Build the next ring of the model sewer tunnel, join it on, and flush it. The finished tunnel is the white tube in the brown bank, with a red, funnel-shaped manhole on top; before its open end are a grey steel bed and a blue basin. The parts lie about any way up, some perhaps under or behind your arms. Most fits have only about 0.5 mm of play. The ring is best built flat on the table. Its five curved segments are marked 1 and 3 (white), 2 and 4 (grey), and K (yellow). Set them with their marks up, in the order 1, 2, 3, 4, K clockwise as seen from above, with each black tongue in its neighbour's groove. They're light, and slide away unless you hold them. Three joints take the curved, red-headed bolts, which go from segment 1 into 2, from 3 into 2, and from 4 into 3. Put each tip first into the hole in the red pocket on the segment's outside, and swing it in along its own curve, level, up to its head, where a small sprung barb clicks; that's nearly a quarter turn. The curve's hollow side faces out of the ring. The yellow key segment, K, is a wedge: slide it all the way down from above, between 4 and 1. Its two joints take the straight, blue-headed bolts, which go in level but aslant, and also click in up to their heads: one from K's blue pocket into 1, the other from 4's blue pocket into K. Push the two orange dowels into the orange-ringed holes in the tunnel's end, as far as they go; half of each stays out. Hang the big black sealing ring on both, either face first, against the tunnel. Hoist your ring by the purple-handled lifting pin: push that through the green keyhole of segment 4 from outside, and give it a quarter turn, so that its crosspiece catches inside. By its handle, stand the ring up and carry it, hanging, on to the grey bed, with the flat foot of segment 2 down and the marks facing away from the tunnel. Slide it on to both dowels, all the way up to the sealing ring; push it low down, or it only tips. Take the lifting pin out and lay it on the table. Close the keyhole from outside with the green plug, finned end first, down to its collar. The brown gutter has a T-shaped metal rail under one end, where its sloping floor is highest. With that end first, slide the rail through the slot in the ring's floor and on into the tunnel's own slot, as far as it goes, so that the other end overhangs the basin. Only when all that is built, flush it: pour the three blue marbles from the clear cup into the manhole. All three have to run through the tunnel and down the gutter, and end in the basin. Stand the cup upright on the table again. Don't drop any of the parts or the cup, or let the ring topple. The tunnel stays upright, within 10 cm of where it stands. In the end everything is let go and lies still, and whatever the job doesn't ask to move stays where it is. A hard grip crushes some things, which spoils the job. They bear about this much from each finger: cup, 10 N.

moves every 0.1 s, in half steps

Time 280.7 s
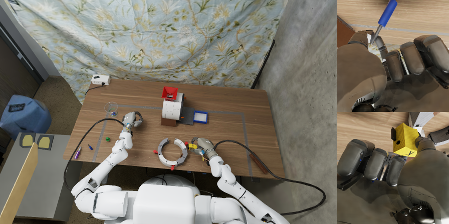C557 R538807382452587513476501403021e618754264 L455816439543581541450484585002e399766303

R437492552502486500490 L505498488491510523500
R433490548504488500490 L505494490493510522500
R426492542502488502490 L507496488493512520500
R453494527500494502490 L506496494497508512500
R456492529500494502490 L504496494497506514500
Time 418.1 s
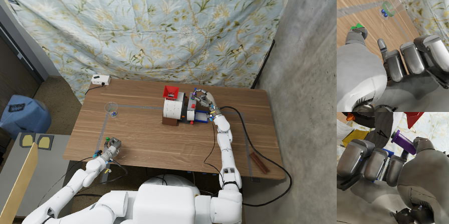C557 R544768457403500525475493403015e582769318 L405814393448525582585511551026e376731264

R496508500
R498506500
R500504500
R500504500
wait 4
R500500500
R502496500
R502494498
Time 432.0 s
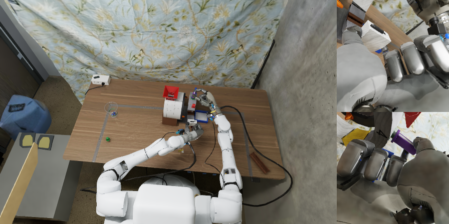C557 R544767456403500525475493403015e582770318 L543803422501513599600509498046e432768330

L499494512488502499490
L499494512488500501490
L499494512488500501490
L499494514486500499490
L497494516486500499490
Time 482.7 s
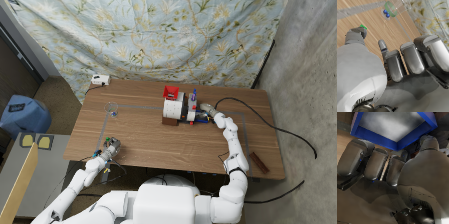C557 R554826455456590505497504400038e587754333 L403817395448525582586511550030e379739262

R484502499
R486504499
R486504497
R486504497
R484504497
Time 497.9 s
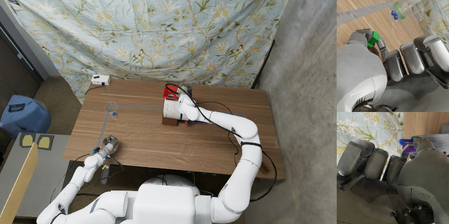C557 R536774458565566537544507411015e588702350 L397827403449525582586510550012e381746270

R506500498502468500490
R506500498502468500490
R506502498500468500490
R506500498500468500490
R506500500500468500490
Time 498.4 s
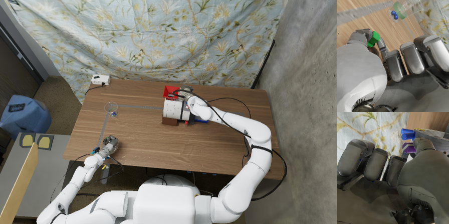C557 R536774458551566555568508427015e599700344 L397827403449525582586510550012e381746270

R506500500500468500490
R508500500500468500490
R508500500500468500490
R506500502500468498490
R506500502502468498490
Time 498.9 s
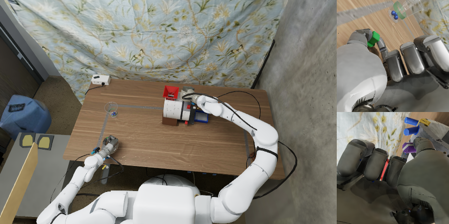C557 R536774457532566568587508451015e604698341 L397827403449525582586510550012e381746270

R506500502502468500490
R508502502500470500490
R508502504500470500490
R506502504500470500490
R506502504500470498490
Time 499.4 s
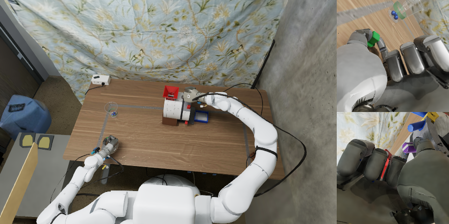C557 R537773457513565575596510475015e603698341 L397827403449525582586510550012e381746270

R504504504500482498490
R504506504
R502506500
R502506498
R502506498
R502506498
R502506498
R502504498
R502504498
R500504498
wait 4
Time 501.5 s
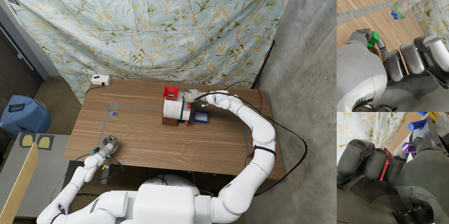C557 R537774458509565575598509481015e601698343 L397827403449525582586510550012e381746270

R502490500
R502488502
R502486502
R500482504
R500480504
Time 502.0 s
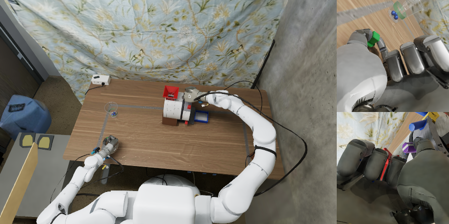C557 R537773457509566575598508480015e602697342 L397827403449525582586510550012e381746270

R500484504
R500486504
R500490504
R500490504
R500490504
R500490504
R500490504
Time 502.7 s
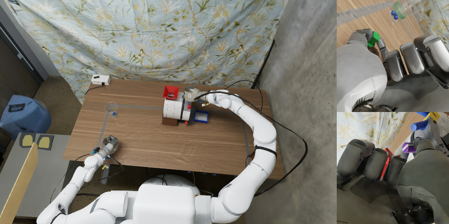C557 R537772457509566575598508480015e602696342 L397827403449525582586510550012e381746270

R500494502
R500496502
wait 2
R500496502 L500496500
R500494502 L500492500
R500490502 L500484500
R500488502 L500476500
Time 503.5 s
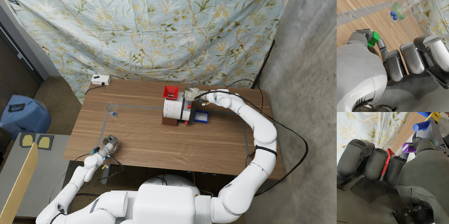C557 R537770458509566575598509480015e602696342 L397826403449525582586510551012e381745270

R500486502 L500466500
R500484502 L498458500
R500482502 L498452500
R500484502 L498454500
R500488502 L500468500
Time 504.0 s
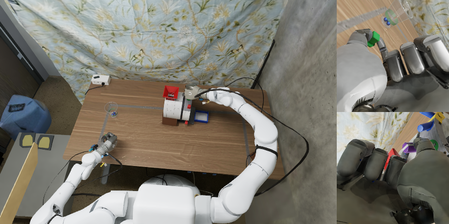C557 R537767458509566575598509480015e602694342 L397815403449525582586510551012e378740268

R502488500 L500474500
R502488500 L500476498
R500490500 L500476500
R500492500 L498480500
R500494500 L498482500
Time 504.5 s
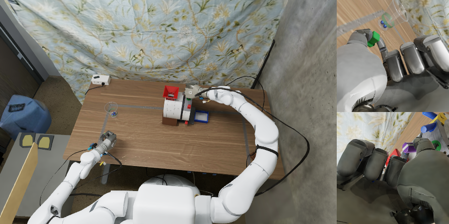C557 R537764458509565575598509480015e602693342 L397810403449525582586510551012e378738267

L500488500
R500494498 L502496500
R500490498
R500486500
R500492500
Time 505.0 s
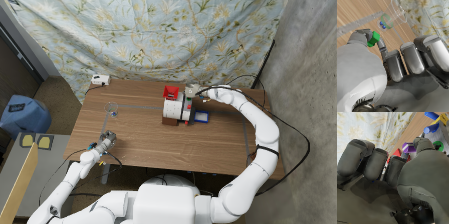C557 R537762458509565575598509480015e602692341 L397809403449525582586510551012e378737266

hold
hold
hold
R514498497
R528494494
R551492489500502502490 L520490505500502500491
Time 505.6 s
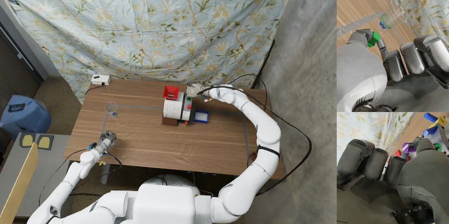C557 R539761458509565575598509480015e603691341 L397809403449525582586510550012e378737266

R565494484498504504490 L539482508500504500492
R557508479492508506490 L561472513500506500492
R543518476491512511490 L567466516500506500492
R530524472489512513490 L573464518500508498492
R530532470487514515490 L573462518502508498492
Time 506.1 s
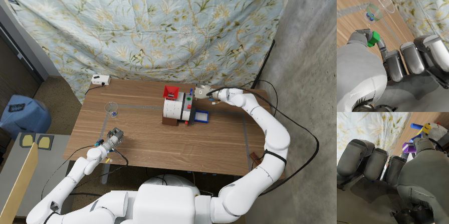C557 R552761453509571570594516471015e611693334 L411803406452526584588510547012e376735271

R528538468485514515490 L571464518502508500492
R526544464483514517490 L571464518500508500492
R526542464485516517490 L571464518500508500492
R528544464485516515490 L573460520502508500492e504518532
R528542464485516515490 L573462518502508500492e508526532
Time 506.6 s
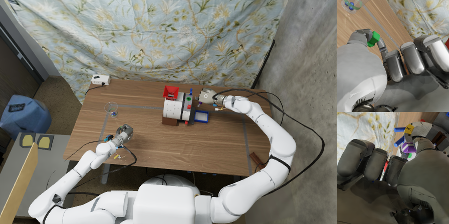C557 R558769445507580560587525457015e616697328 L428796409457527586590511541012e376735279

R526542466485516517490 L573458520502506498492
R526542466485516517490 L571456522504506498492
R528542466483516517490 L571458522504508500492
R528542466483516517490 L573460520502508500492e515530547
R526542464485516517490 L573458522502508500492e519540549
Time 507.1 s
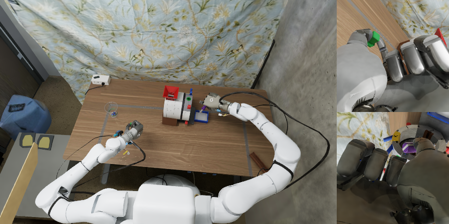C557 R564776439501587549575531442015e621701322 L444789412461527588592511537012e378739290

R526544462485516515490 L575454524502508498492
R526544464483516515490 L575452524504508498492
R526542466485516517490 L575452524504508498492
R526542464485516517490 L575456520502508498492
R526544462483516517490 L575456522502508498492
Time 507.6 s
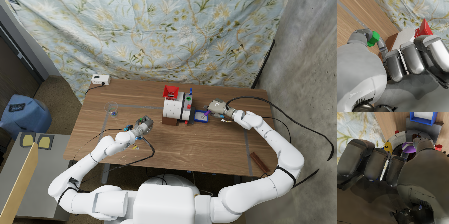C557 R570784431494592538561533428015e624705316 L461781416466528590594511532012e384747303

R526542464483516517490 L575454522504508498492
R526542464485514515490 L575454522504506498492
R528544462485516515490 L575460522502506498492
R526542462483516517490 L577462524502508498492
R526542462483516517490 L575462524502508498492
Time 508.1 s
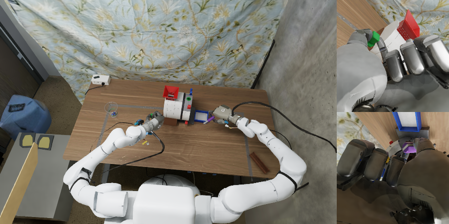C557 R576792424484595527545532417015e626709311 L478774420471527592596510527011e394753317

R526542464485516515490 L576466526502508498492
R528544462483516515490 L576470528500510498492
R526544462483516517490 L574472528500510498492
R528542462485516517490 L572474530502508500492
R528544462485516515490 L574476532502508500492
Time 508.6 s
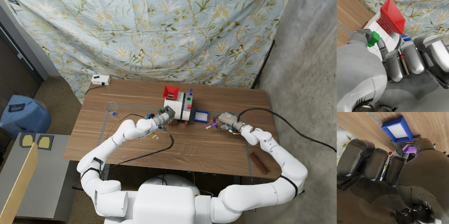C557 R582800417473595519529526408015e628712306 L494769426478528593597510520011e406754331

R528544462483516515490 L576478530500508498492e545478558
R526542462483516517490 L574478532500508498492e541474554
R528542462483516517490 L572478532502508500492
R528544460483516515490 L574478532500510500492
R528544460485514515490 L576478530500510500492
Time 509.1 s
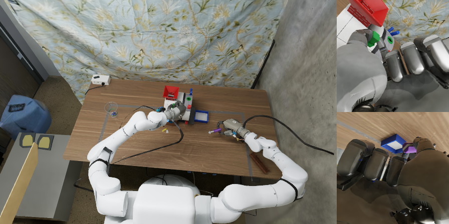C557 R588807410461592511512517402015e628715303 L512765434484529595599509514011e417749343

R526544460485514517490e498506500 L572478532502508500492
R528544462483516517490e498504502 L572480530500508498492
R526544460483516515490 L570484534500508498492
R526540462483516517490 L566484542500508500492
R522540463483514515490 L556488539
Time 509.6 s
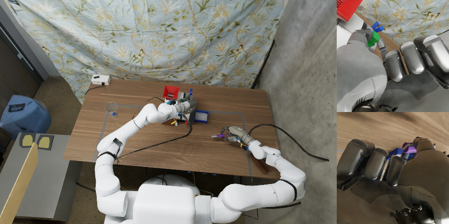C557 R594815403448585507496505400015e628717303 L527763442491529595599508507011e429743351

R524550463485512513490 L547494547500504500492
R516546467487512513490 L541500554
R516548467487510511490 L531502552500502500492
R507548476492504506490e489516525 L526506543e523468519
R501546484e486518533 L518510535502502500492e517474513
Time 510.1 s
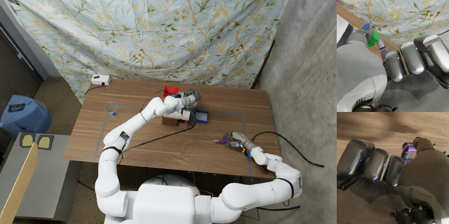C557 R599824398441581506487497401015e627721305 L535764453493529595600507505011e437737356

R495544486 L512512527
R497536488 L511510519
R498526492 L509510510
R498520494 L506510504
R498514496 L504514502
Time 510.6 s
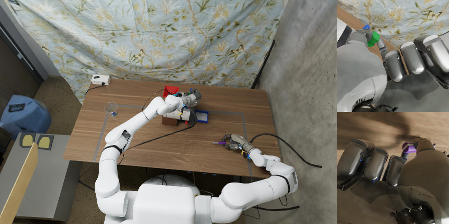C557 R599829397442581504488496401015e625725309 L537766457493528596600508505011e439735357

R498512496 L504516500
R498512496 L504518498
R496512498 L504516498
R496508498 L504510498
R496506496 L504504498
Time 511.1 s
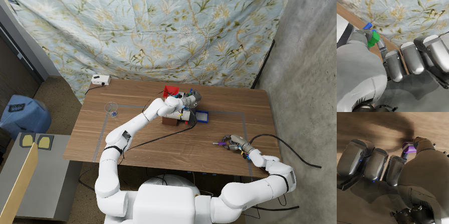C557 R599831397442581504488496401015e624726310 L537770457493528596600508505011e439736356

R498502496
R498502498
R498502498
R498502498
R498502498
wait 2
R498502498498500500519 L500502500
R500500500498502500519
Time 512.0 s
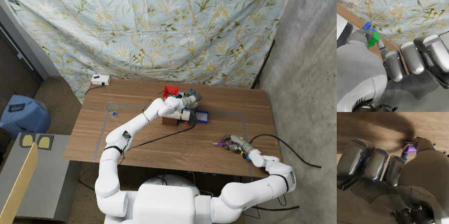C557 R598832396441581504488496401020e624726310 L537770457493528596600508505011e439736356

R500500500500500500515 L498506500500502500492
L498508500
L496512500
R498504496 L494512500
R498492498 L496512500
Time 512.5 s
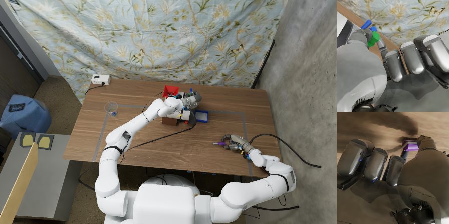C557 R598831397441581504488496401027e624726309 L537771457494528596600508504011e439737356

R500480498 L496510502
R514454499 L496506500
R528434500502504500500 L496504500
R524446505
R535464490508510500507e511476473
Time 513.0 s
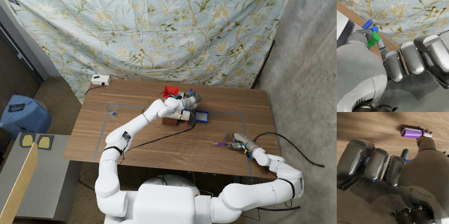C557 R601822396441581504487496401027e627720304 L537772457494528596600508504011e439737356

R548478467512512499507e510482463
R558486457510514499500
R558490457510516499500
R558490459514518499500
R562492454514518499500
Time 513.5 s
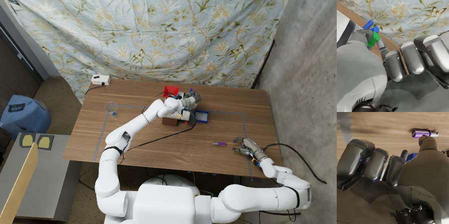C557 R615818387444580522474508404033e630718293 L537772457494528596600508504011e439737356

R561496448514518499505
R563498446512518499505
R563500446512518499500
R563496448512518499500
R561500446512516499500
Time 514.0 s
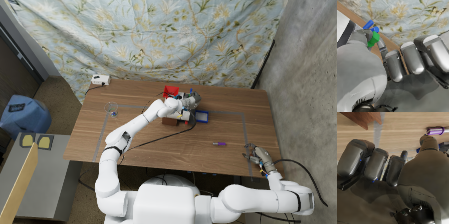C557 R630815376449576541459521411037e630719287 L537772457494528596600508504011e439737356

R559506443510516497500
R557508447504514500500e499520484
R536506466500508502500
R519502485
R504500496
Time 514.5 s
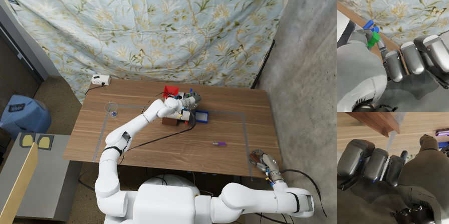C557 R638816368452574547453523415037e630722285 L537772457494528596600508504011e439737356

R504498500
R504498500
R504498500
hold
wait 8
R492494504500492496500
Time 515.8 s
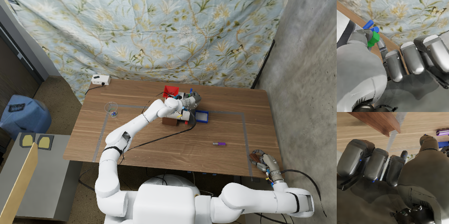C557 R638816368452574546453523415037e630722286 L537772457494528596600508504011e439737356

R487488511500486494500 L498500500
R477474523499478490500 L498502500
R470466530499470484500 L498506500
R468456538501466484506 L500508500
R470452542503468484506 L500508500
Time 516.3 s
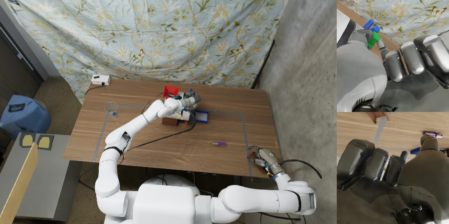C557 R631811371451581533477525406041e630717288 L537773457494528596600508504011e439738356

R466456542501466482500 L498508500
R466454542501466484500 L500508500
R468454542503468484500 L500506500
R466456542501466482500e499480526 L498504500
R468458538501468484500 L498504500
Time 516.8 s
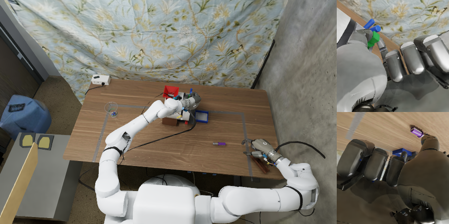C557 R623803378456588518509524403042e630712293 L537774457494528596600508504011e439738355

R474458538503474488500 L500504500
R478470529501478490500
R487484517502488494500
R489486515502490494506
R489488511500488494506
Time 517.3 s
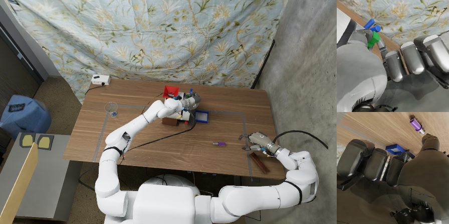C557 R619798382459590513523524406045e629710298 L537774457494528596600508504011e439738355

R485486513500488494500
R487486515500490494500
R488490509500490494500
R487488511500488496500
R489488511500490496500
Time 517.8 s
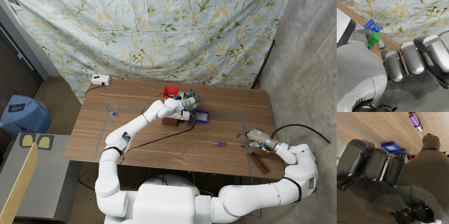C557 R616795385462592509532522408047e629707303 L537774457494528596600508504011e439738355

R494496508500494496500
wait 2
L500494500
L500494500
L502494500
L500496500
L500496500
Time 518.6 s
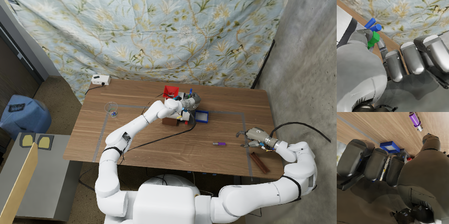C557 R616795385463593508535522409048e628707304 L537775457494529596600508504011e439738355

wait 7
L500500502
hold
L500500504
L502502504
L502504504
L502506500
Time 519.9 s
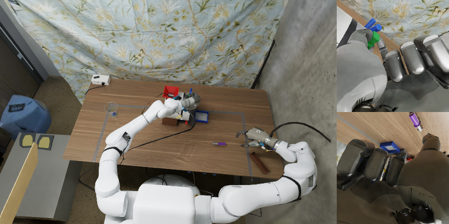C557 R616795385463593508535522409048e628707304 L536775457494529596600508504011e439738355

L502508500
L502510500
L502508498
L502508496
L502508496
L500508498
L500508498
L500508498
L500508498
L500506498
L500506498
L498506498
L498506498
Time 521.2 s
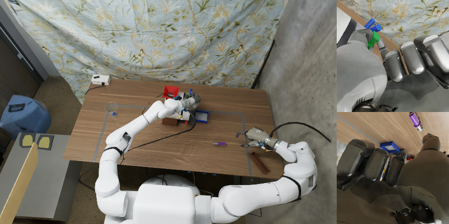C557 R616795385463593508535522409048e628707304 L537775458494528596600507504011e439738355

L500504498
L500504498
L500504498
L498504498
L500504498
L500504498
L498504500
L498504500
L500504498
L500502498
L498500500
L500498500498502500492
L500496498
L496496500500506498492
L496496502500512496492
L494496502500512494492
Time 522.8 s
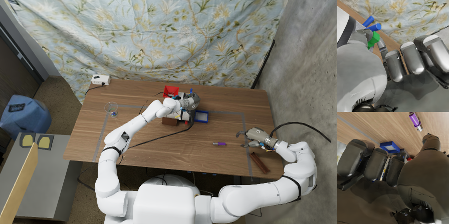C557 R616795385463593508535522409048e628707304 L537775457501529596600506497011e437738355

L494494504500512494492
L496494504502512494492
L496492506502512494492
L496494506502508496492
L496494506
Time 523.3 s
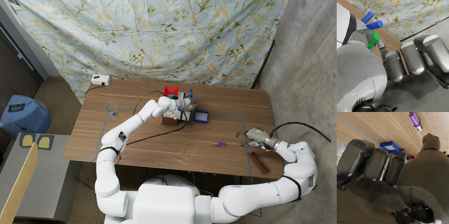C557 R616795385463593508535522409048e628707304 L536777456510530595599502488011e434737355

L500488506
L502490506
L502492506
L500494506
L500492504
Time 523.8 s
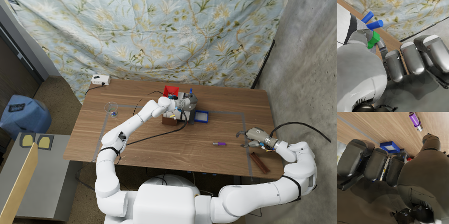C557 R616795385463593508535522409048e628707304 L536777457511529595599502488011e434737355

L502492502
L502490502
L502490502
L502490504
L502492504
L502492504
L500492502
L500492502
L502494502
L502494502
L500496502
L500496502
L500496502
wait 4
L500500500
L500502500
L500504500
L500508500
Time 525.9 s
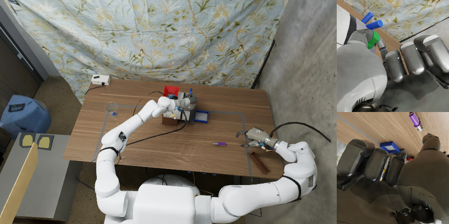C557 R616795385463593508535522409048e628707304 L536777457511529595599501488011e434738355

L502510498
L502512498
L502512496
L500512496
L500510496
L500510496
L500510496
L500510496
L500510496
L500510496
